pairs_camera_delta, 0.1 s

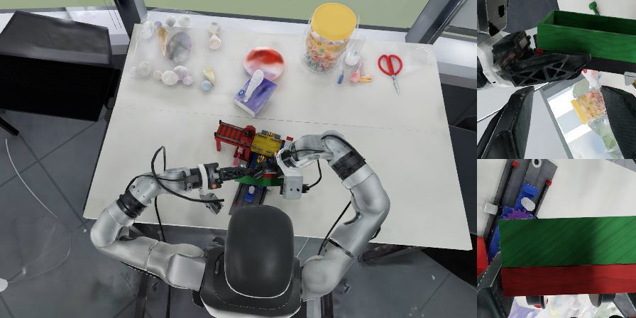R 70 42 838, -48 37 79, -86 -2 -51, 70. L 8 31 797, 92 -13 37, -36 4 93, 52. Camera 993, 2 -39 -92

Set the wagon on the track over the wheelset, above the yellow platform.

R: grip=-17 | L: position x=-3 y=+2 z=-1 rotation rx=+8.8 ry=-3.2 rz=+5.8 grip=+1
